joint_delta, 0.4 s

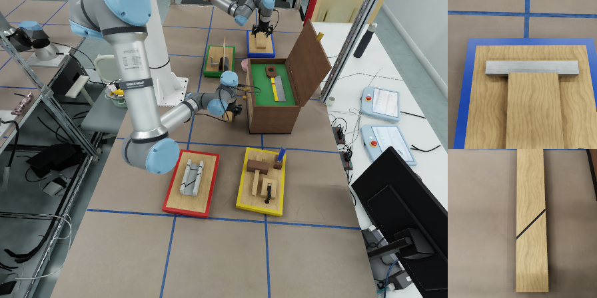R joints 36 -76 104 -67 119 -21, 405 -247 64, 1 21 -98, 100 -1 1, 63. L joints -58 -115 -82 -88 -112 -126, 614 546 85, -1 34 -94, 100 2 0, 84. Camera 415 -1131 1006, -2 57 -82, 100 5 1

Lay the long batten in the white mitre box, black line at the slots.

R487517470516490510499 L500500500500500500499
